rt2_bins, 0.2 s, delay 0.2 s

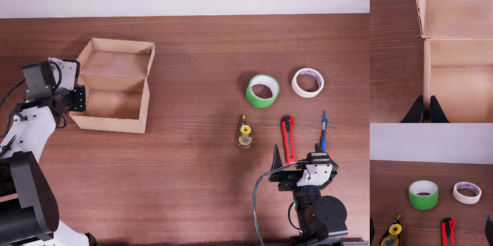R 235 -241 175, 99 0 -16, 1 -100 3, 94. L 440 316 90, 60 -7 -79, -11 -99 1, 5. Camera 31 27 897, 36 -1 -93, -2 -100 0

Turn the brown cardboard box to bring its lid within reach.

0 128 128 128 128 128 128 0 128 128 124 127 128 127 255
